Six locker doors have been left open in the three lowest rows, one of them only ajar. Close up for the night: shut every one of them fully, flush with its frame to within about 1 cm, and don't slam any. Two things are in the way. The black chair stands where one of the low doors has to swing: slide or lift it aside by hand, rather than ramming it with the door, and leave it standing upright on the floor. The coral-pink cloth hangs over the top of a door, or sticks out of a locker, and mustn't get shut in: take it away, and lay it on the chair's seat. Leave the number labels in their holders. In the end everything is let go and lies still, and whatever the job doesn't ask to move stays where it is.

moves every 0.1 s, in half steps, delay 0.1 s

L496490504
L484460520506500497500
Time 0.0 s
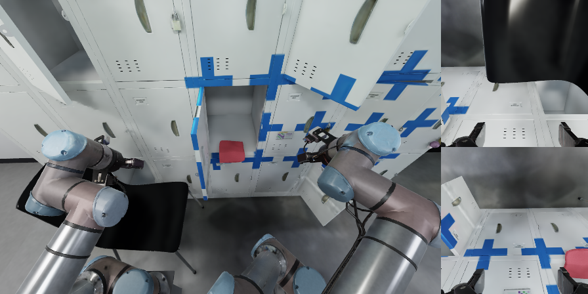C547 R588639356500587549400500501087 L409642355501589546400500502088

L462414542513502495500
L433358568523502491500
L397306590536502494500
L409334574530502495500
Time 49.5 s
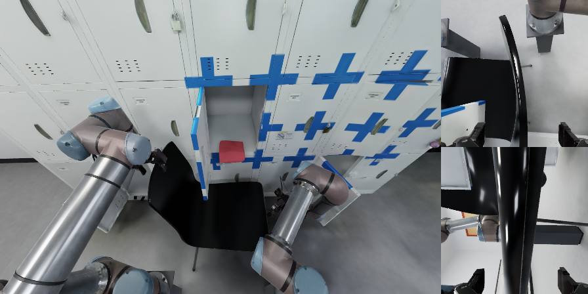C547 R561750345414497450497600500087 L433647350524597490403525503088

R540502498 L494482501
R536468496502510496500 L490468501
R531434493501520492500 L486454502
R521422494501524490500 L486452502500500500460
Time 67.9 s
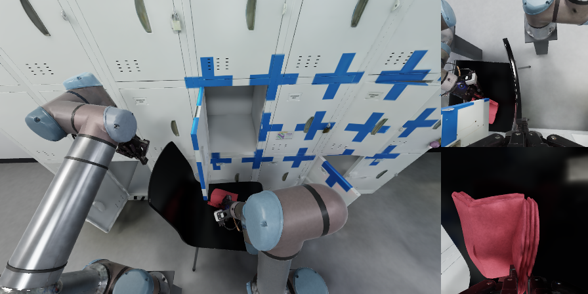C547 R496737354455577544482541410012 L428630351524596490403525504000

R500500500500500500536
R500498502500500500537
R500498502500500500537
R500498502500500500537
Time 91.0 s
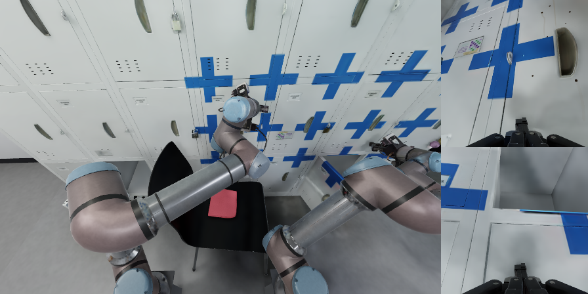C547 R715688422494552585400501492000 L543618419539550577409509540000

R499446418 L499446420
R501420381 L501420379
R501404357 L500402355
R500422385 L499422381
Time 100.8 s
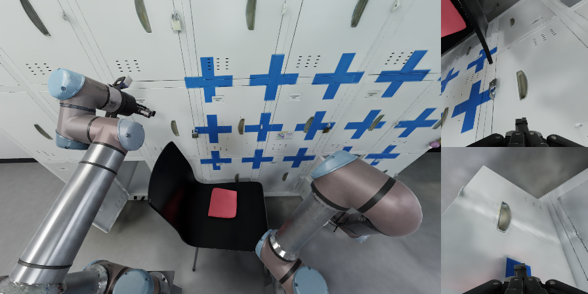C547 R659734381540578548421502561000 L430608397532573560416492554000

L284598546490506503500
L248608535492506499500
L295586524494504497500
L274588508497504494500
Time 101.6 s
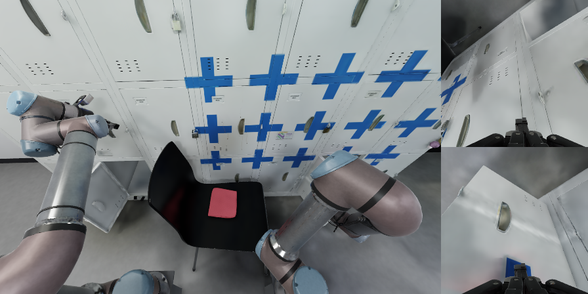C547 R659734381540578548421502561000 L376631402536575555419496558000

L302562457509498491500
L284566439513496491500
L280564423517496490500
L275564410521494490500
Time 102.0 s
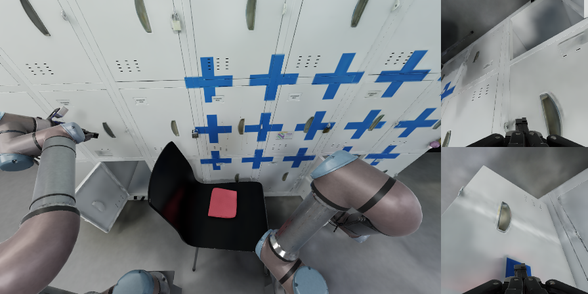C547 R659734381540578548421502561000 L353638397538572558418497557000

L284560403521492490500
L315550407521492492500
L361538425515492494500
L408524450512494497500
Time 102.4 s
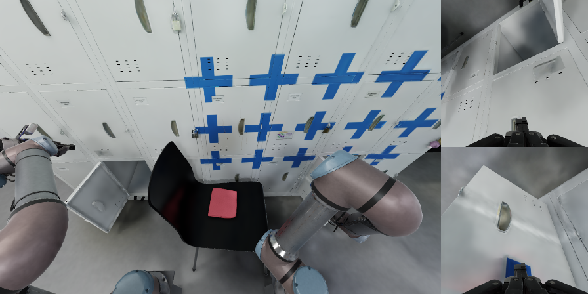C547 R659734381540578548421502561000 L325646385539564566416496554000

L447514472506496499500
L472508487
L485504496
L492502499
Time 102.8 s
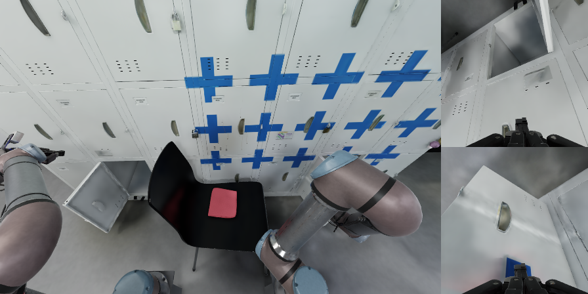C547 R659734381540578548421502561000 L319648381539562568415495553000

L496502500
hold
hold
hold
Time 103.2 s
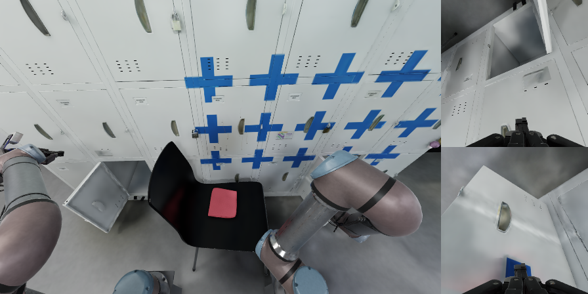C547 R659734381540578548421502561000 L318648381538562568415495553000

L492508505500502498500
L475532515498508498500
L449570530496514496500
L420620543491522493500
L393670554491530491500
L377718556491536487500
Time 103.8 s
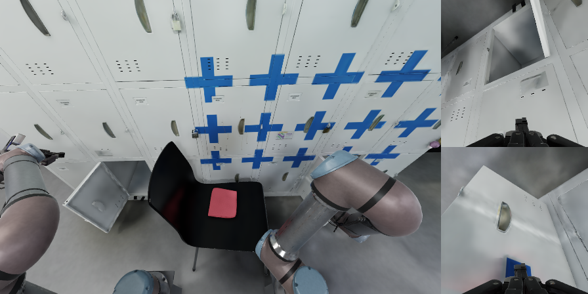C547 R659734381540578548421502561000 L313655385543563565418497557000

L402682543493528489500
L401710537494530485500
L407734528498532482500
L428690518498526484500
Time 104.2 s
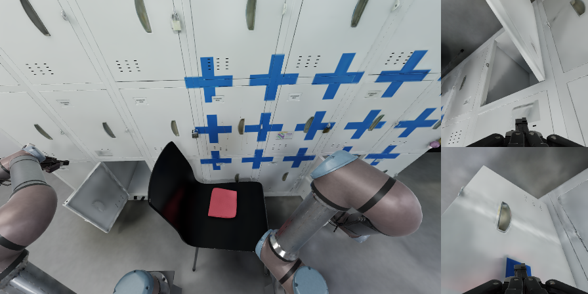C547 R659734381540578548421502561000 L298682391555562556427503568000

L431714512500528482500
L440724502502528480500
L447730494504526479500
L459716488506524479500
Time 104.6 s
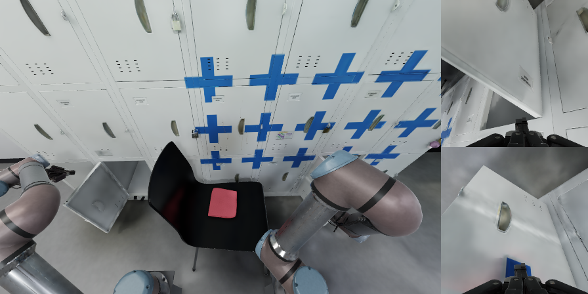C547 R659734381540578548421502561000 L290705393565558549435508576000

L472670487504518483500
L485614490503512490500
L493568493501506494500
L498534496
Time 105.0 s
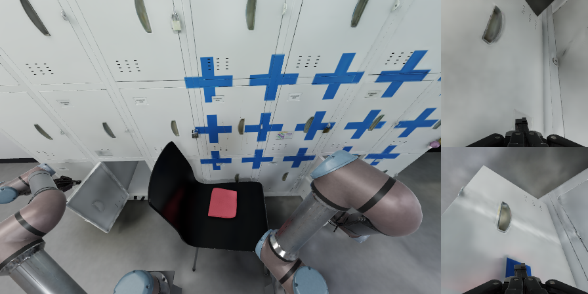C547 R659734381540578548421502561000 L286728391573552545443510581000

L500516498
L500508498
L502504498
hold
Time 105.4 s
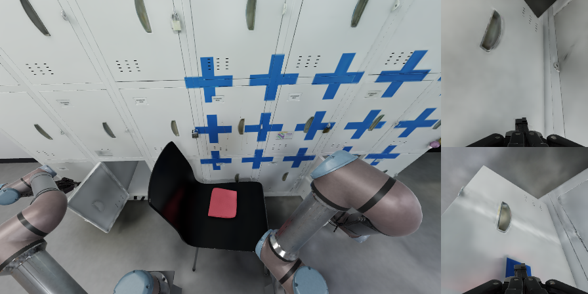C547 R659734381540578548421502561000 L286730391573552544443511581000

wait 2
R510500501502498498500 L511500495502496500500
R518500502 L521498490502492500500
R526500503504496498500 L531494485502490502500
R531500507 L534490482504488504500
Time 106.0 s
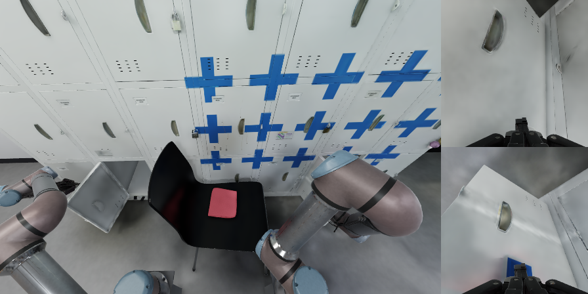C547 R660734381540578548421502561000 L288731390573551546442511580000

R533500506504496498500 L540492480504486504500
R535500506504496498500 L540492480504486504500
R535498506504496498500 L542492479504486504500
R533498506 L536494482502488504500
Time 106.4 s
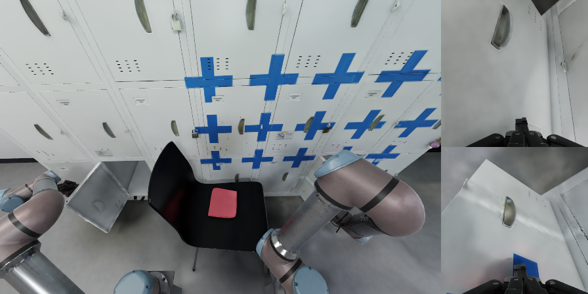C547 R664734382540577550420502560000 L292731388569551551437509577000

R533498506504496498500 L538494484502488504500
R533498508 L539494486502488504500
R535498508504496498500 L543494487502486504500
R537498508 L545494487502486504500
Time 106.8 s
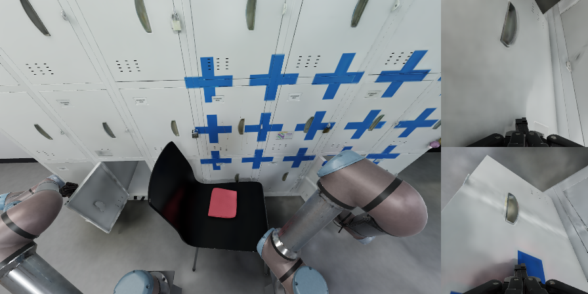C547 R667734383539576552419502559000 L296731386566552554433508574000

R539498510504496498500 L547494489502486504500
R539498510 L549494491502486504500
R539498510504496498500 L549494491502486504500
R533498508 L544494493502490504500
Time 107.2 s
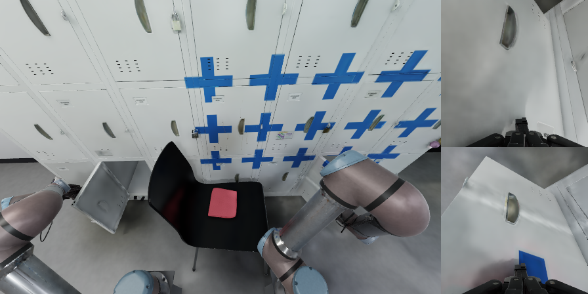C547 R672734384539575553418502557000 L302731384561552559428506569000

R533498508 L544494495502490504500
R533498510504498498500 L544494497502490504500
R535498510 L546494499502488504500
R536498512504496498500 L548494501502488504500
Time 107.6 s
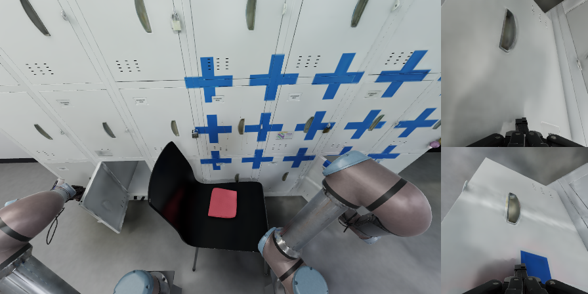C547 R675734385538574555417501556000 L307731383558553562425504566000

R538498512504496498500 L550494501502488504500
R538496514504496498500 L550494501502488504500
R538498514 L552494500502488504500
R531498511 L544494501502490502500
